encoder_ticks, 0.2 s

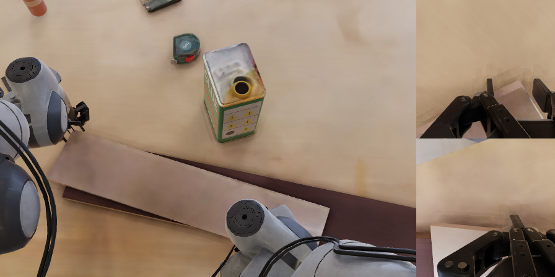R joints -20 -3 59 -166 -14 152 67, 239 -142 35, -6 -23 -97, 27 93 -24, 0. L joints -2 23 9 -130 -6 153 149, 534 382 32, 1 1 -100, 67 -74 0, 50. Camera 114 -7 1099, 37 2 -93, 5 -100 0
1820,2016,2715,158,1883,3781,2805,0,2029,2314,2155,570,1977,3786,3744,50

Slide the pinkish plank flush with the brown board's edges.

1805,2003,2690,143,1873,3795,2740,0,2022,2289,2153,524,1974,3799,3712,51
